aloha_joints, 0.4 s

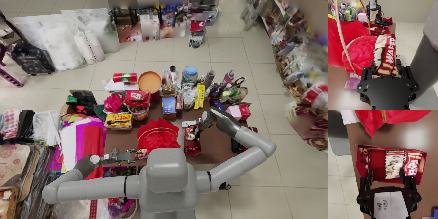R joints -67 116 55 -110 40 36 60, 337 -216 161, -8 29 -95, 99 -6 -11, 61. L joints -33 92 87 -106 -63 -44 -54, 220 191 168, 13 -98 -15, -99 -14 5, 50. Camera -99 14 1334, 49 -3 -87, -6 -100 -1
[-0.579, 1.604, 1.521, -1.849, -1.098, -0.772, -0.934, 0.72, -1.168, 2.032, 0.962, -1.922, 0.703, 0.630, 1.050, 0.88]

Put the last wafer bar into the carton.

[-0.662, 1.461, 1.448, -2.052, -0.995, -0.479, -0.797, 0.62, -0.955, 1.932, 1.025, -2.053, 0.764, 0.740, 1.297, 1.00]
